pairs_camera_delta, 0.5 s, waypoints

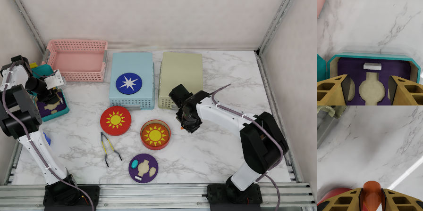R 116 77 992, 1 32 95, 64 73 -25, 21. L -455 -46 1066, 29 27 92, 45 81 -38, 42. Camera 969, 1 -51 -86

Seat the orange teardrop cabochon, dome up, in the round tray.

R: position x=-138 y=+134 z=-86 rotation rx=-1.5 ry=-11.2 rz=-21.4 grip=-21 | L: position x=+0 y=+0 z=+0 rotation rx=+0.0 ry=-0.1 rz=+0.0 grip=-1
